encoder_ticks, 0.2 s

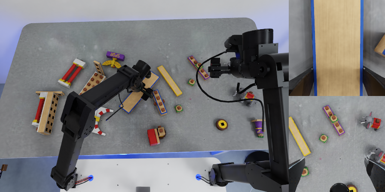R joints 6 85 111 -81 5 4, 338 -290 322, 55 -3 -84, -2 -100 2, 80. L joints -34 130 104 -48 0 3, 404 10 16, 20 -16 -97, -63 -78 0, 63. Camera 5 -8 847, 41 0 -91, -1 -100 0
2119,3016,3307,1131,2104,2099,80,1660,3529,3232,1501,2046,2079,63

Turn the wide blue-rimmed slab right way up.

2118,3016,3307,1131,2104,2099,79,1660,3530,3234,1498,2046,2079,22
